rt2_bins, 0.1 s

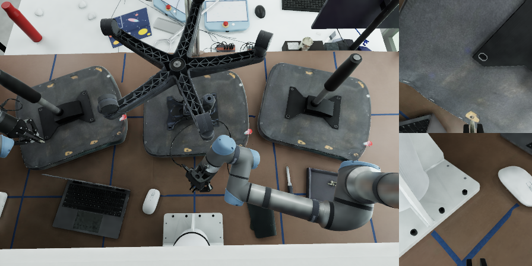R 225 1 61, -42 41 -81, 71 70 -2, 13. L 439 670 157, -22 -43 -87, 86 -50 3, 13. Camera 124 -29 1131, 32 0 -95, -2 -100 0

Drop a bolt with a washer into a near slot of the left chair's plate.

0 128 131 121 129 130 132 255 133 131 120 128 129 129 254
